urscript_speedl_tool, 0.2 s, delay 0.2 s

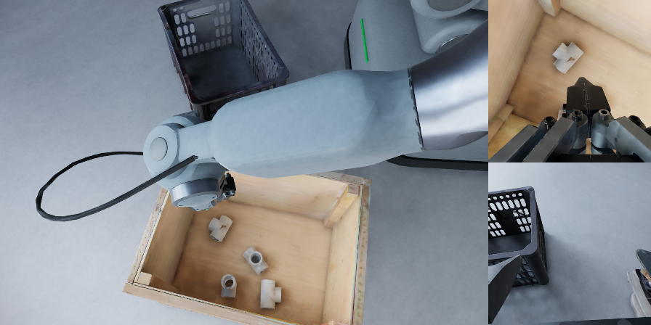R 70 464 1042, -80 57 -16, -21 -2 98, 101. L -70 636 238, 1 99 17, 97 -5 23, 0. Camera 862, -2 89 46, 100 2 0

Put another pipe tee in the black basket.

speedl(in_tool([0.000, 0.000, 0.000, 0.00, 0.00, 0.00]), a=5) # right
rq_move(0) # right
speedl(in_tool([-0.120, 0.011, 0.082, 0.13, 0.02, -0.37]), a=5) # left
rq_move(255) # left
